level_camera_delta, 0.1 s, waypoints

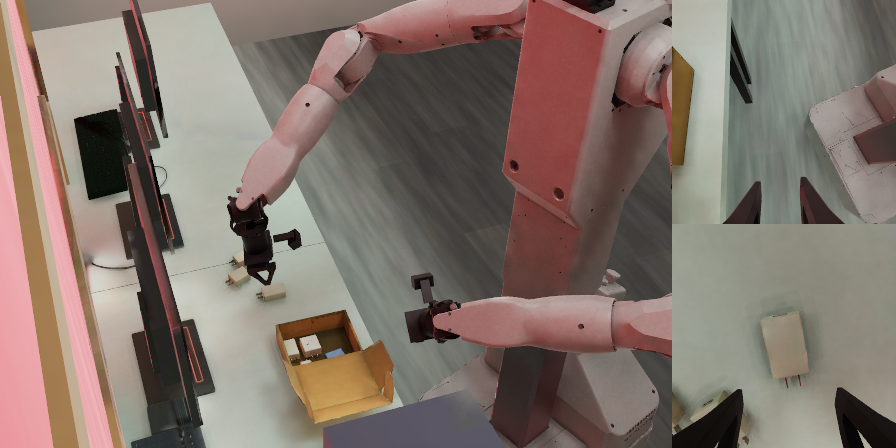R -171 1466 1531, 16 99 3, 12 1 -99, 58. L 184 1416 1315, -16 75 64, 97 -1 25, 23. Base. Head -44 60. Camera 1548, 0 65 76, 100 0 0

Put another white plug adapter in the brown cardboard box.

R498504502500500499501 L500501499500500500501 E502500
